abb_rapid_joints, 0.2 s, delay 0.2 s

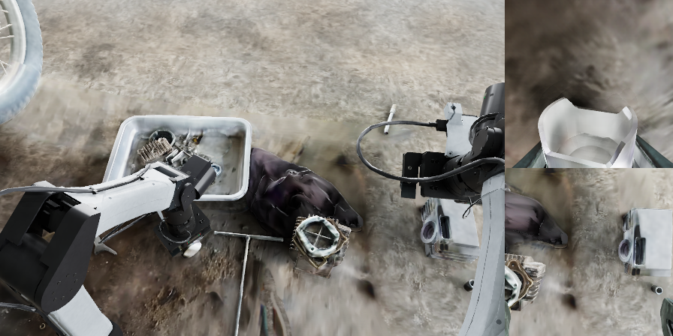R joints -13 78 98 -85 -6 -11, 272 -299 304, 44 0 -90, -1 -100 -1, 98. L joints -24 96 55 -50 0 -70, 247 144 30, -1 0 -100, 72 -69 -1, 51. Camera -100 -39 830, 58 6 -81, 11 -99 0
T_ROB_R: MoveAbsJ [-13.4,77.6,97.9,-84.8,-6.0,-11.2], vmax, fine, tool0;
T_ROB_R: g_MoveTo 98.2;
T_ROB_L: MoveAbsJ [-23.8,95.9,55.3,-50.0,-0.1,-69.7], vmax, fine, tool0;
T_ROB_L: g_MoveTo 50.9;

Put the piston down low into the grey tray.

T_ROB_L: MoveAbsJ [-23.7,94.1,56.6,-50.3,0.0,-70.1], vmax, fine, tool0;
T_ROB_L: g_MoveTo 44.7;
